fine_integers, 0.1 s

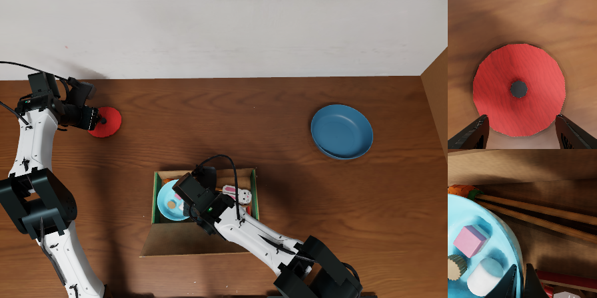R 292 30 63, 38 23 -89, 1 -97 -25, 6. L 559 366 89, 46 -16 -87, -32 -95 1, 49. Camera 78 -32 896, 41 -2 -91, -2 -100 1
29198,3012,6270,-28378,525,-5674,598,55868,36575,8919,29180,-4701,7641,4890

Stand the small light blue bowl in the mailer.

29094,2914,4936,-28685,505,-5356,298,55873,36577,8934,29179,-4703,7646,4954
